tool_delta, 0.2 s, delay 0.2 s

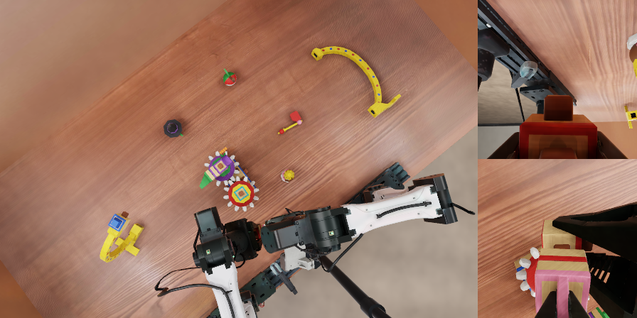R 84 1029 -85, -36 93 -10, -90 -38 -23, 5. L 54 1097 -96, 63 76 18, -30 3 95, 31. Camera 1273, 0 100 9, 100 0 0

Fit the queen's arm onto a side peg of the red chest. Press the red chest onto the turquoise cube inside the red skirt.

R503501504502503496495 L508499501500505499469
